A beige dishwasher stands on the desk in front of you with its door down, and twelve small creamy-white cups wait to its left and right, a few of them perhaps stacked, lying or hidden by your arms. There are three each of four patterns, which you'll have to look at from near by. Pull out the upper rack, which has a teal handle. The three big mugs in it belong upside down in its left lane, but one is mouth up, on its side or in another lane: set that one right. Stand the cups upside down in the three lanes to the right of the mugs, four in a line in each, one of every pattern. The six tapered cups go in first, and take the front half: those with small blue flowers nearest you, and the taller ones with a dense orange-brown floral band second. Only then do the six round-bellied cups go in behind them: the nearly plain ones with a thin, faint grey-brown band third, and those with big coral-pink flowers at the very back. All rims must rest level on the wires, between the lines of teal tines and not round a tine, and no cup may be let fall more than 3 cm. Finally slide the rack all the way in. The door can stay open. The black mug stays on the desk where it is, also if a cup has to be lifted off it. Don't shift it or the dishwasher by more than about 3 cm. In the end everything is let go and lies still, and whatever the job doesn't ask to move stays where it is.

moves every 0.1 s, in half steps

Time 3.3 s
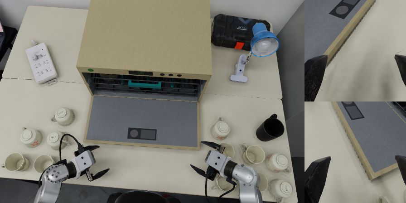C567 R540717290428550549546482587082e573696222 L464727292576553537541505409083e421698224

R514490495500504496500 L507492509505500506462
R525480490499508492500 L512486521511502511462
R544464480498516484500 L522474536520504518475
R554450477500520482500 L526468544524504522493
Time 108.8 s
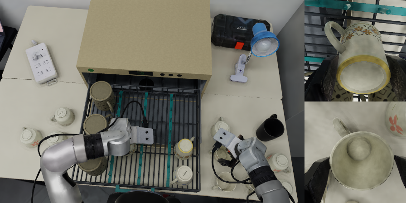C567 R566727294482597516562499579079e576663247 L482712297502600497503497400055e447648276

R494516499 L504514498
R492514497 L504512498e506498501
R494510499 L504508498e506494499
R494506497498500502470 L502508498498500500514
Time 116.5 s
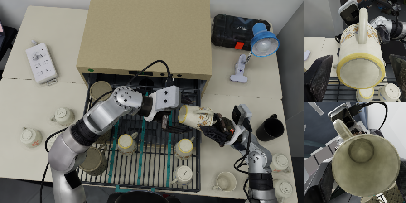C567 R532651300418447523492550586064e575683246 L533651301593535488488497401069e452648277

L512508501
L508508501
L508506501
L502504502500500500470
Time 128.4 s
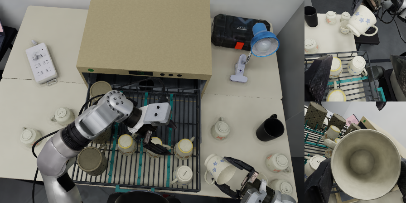C567 R546675271415502553542441569066e573686206 L521657285580546461469475408070e447645274

R458424498540482522490 L506418479478520456500
R460424498540482522490 L504418478478518456500
R460428498540482520490 L502424478480516460500
R462430498540482520490 L498430478482512462500
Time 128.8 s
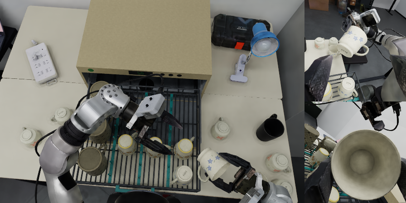C567 R539663273411481542542429557066e574690213 L521644282584521450456472415070e448647275

R462434498538482522490 L496446482485508469500
R463438495538480522490 L497456486490506477500
R466442497538480520490 L499472488495504486500
R468450499536482519490 L499484492497504492500e505510506
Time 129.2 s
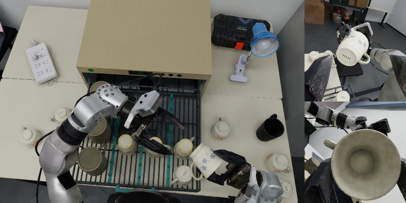C567 R533652273411462525545422543066e574693224 L521638281584509447451473417070e447648276

R480470502521490514490 L499492494e505512508
R482476502519490512490 L500494496
R484474502519490512490 L498494498
R484470500523490514490 L500496498
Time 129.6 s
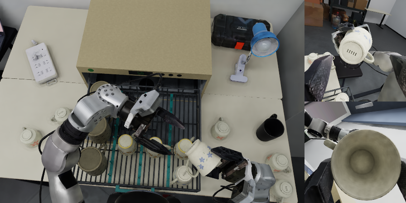C567 R530647274413453514549420535066e573695232 L521637281584507446450473418070e448650277

R488482499513492509490 L500496496
R488486499513492507490
R490484499513492507490
R490482499515492509490
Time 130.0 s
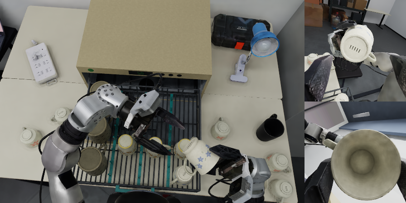C567 R529645274415449507551419530066e571696237 L520637280584507446450473418070e448650277

R490484499515494509490
R490484499513494509490
R490486499513494507490
R492490497509494505490
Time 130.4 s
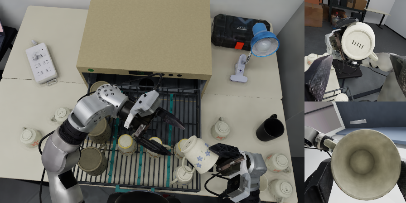C567 R527642275417445501554420525066e569697242 L520637280584507446450473418070e448650277

R494494497504496504490
R494496497
R496496496
R495496494
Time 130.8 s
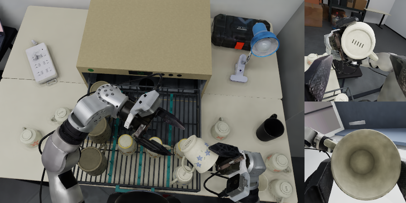C567 R527642275417444501554420525066e569697242 L520637280584507446450473418070e448650277

R495496494
R495496494
R498496496
hold
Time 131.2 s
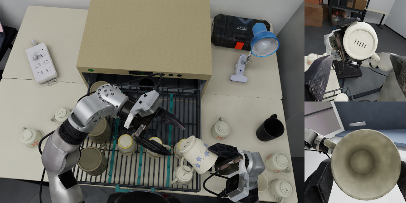C567 R527642275417444500554420525066e569697243 L521637280584507446450473418070e448650277

hold
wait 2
L514500495
L527500489
L535500483
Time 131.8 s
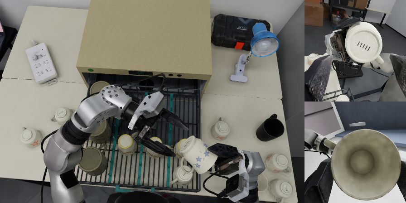C567 R527642275417444500554420525066e569697243 L524637279584508447450473418070e449650277

L532498479498504498500
L526498481
L517496486
L513496489
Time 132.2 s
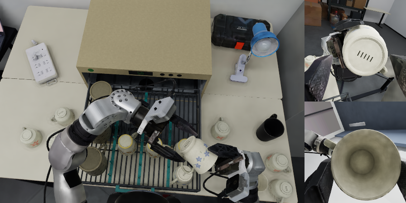C567 R527642275417444500554420525066e569697243 L528638277583508445449473418070e452650278

L513496489e511514507
L515498489e513516509
L511498493
L510500497
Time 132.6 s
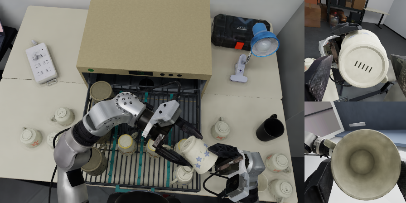C567 R527642275417444500554420525066e569697243 L530637275583507445449473419070e453651279

L510502495
L508502495
L504500498
L502500500498500498469
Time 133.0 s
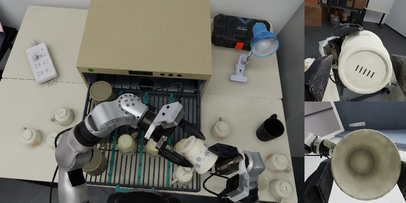C567 R527642275417444500554420525066e569697243 L532637274583508445449474418065e454652279

L500500500498500498469
L500500500498500498481
L498500502498500500482
L498500502498500500482
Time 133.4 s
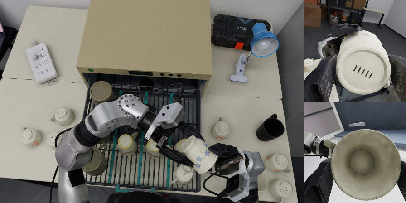C567 R527642275417444500554420525066e569697243 L532637274583507445448474419059e454652279

Le502508504
hold
hold
hold
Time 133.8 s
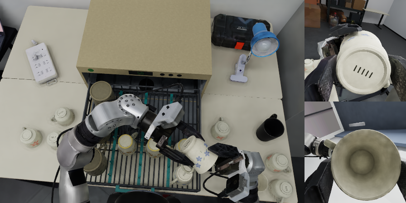C567 R527642275417444500555420525066e569697243 L532637274583507445448473419059e455653279

hold
R500502500502500498514
R500502500502500498511
R500502502500500500508
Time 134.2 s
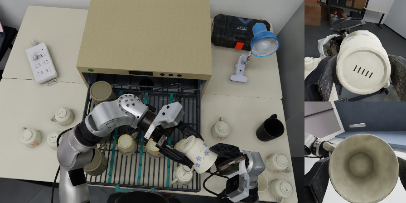C567 R527642274417444498554419524076e568697243 L532638274583508445449472419059e455653279

R500502504 L502496500
hold
hold
R510508501
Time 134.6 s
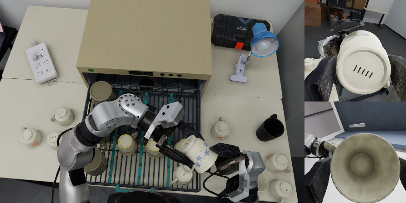C567 R527642274417444499554420525076e568697243 L532638274583507445449473419059e455653279

R518514502
R538524502 L490496505
R552532499 L481492512
R553534503493506495500 L475498516508498503490
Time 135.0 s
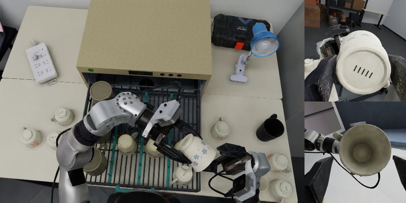C567 R533647275417444500554420526076e569698240 L530636275583507444448473419059e454652279

R547530506487512487500 L473506517515496511490
R537530511478518480505 L473524513524496518490
R535532513476520476505 L473534511528498523490
R535536513473520472500 L474552506533502529490
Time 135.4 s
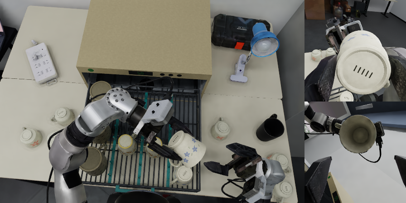C567 R540653277412456516547418532080e572696233 L525640277582521447451480415059e451649277

R535536511475520472500 L476560502537506531490
R537540511475520470500 L478568500537506533490
R537542509477520470500 L478572500537508533490
R537546509477518466500 L480574496535510533490
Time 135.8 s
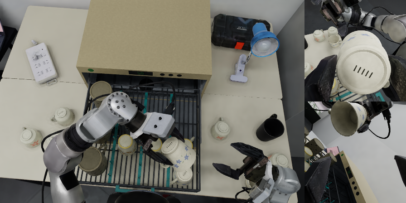C567 R546661278408476532536417541080e576691227 L521652275573546449448490415059e449647276

R537548509477518466500e517458470 L480576496535512533490
R539552508476516462500e518454474 L480578496533512533490
R539552506478516462500 L480580496533514533490
R541550504479514466500 L478582496533514533490
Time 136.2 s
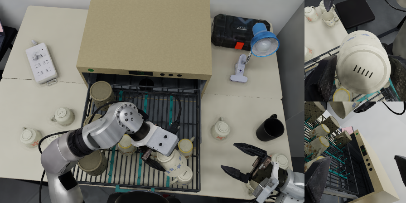C567 R553670279409501542523418552080e578684223 L517666273558568454441496419059e448647276

R540554502478514462500 L476582496533516533490
R542556502478512460500 L474584498533516533490
R542556500478512458500e509452493 L474586500533518531490
R544556500478510460500e508446495 L472586503531518531490
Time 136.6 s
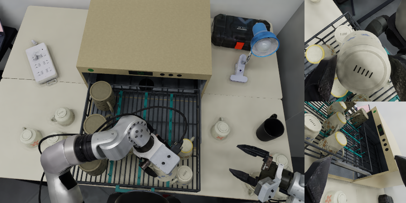C567 R560679279416529546508423563080e579679221 L512681272538584463432499427059e448647276

R542556498478508460500 L470588505529518529490
R528530499490506477500 L478562506520512520490
R530536495485504473500 L480558506518512518490e502496498
R536546495483504465500 L478560506518514518490e504494500
